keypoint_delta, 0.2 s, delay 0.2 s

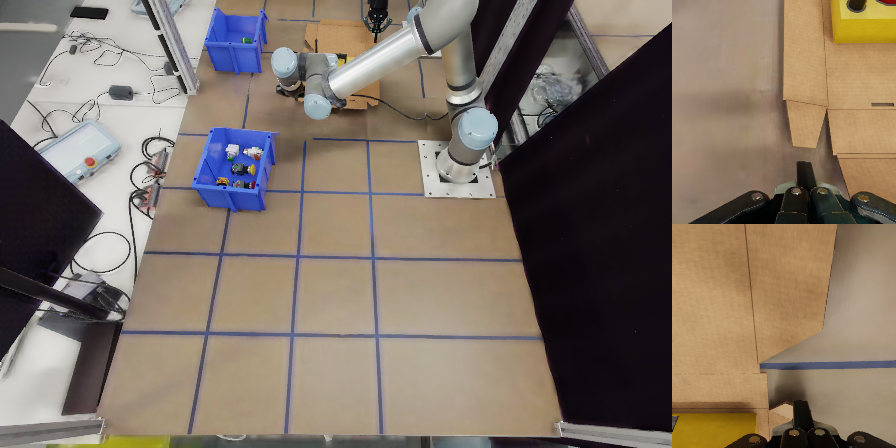R 202 952 1396, -2 87 -50, 100 0 -3, 0. L -119 939 1026, 3 87 49, 100 -1 -5, 0. Camera 1020, 3 89 46, 100 -3 0

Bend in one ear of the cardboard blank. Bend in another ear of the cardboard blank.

R502502499496500500505500499 L500511502495501500504500500
